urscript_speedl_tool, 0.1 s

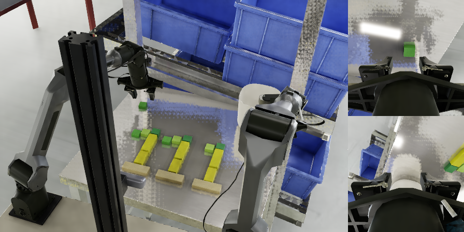R 288 781 881, -1 91 41, -100 0 -3, 53. L -118 830 1171, 9 96 26, -98 3 21, 54. Camera 887, 0 62 78, 100 1 0

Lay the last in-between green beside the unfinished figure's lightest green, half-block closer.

speedl(in_tool([0.000, 0.000, 0.000, 0.00, 0.00, 0.00]), a=5) # right
rq_move(94) # right
speedl(in_tool([0.000, 0.000, 0.000, 0.01, -0.03, 0.00]), a=5) # left
rq_move(95) # left
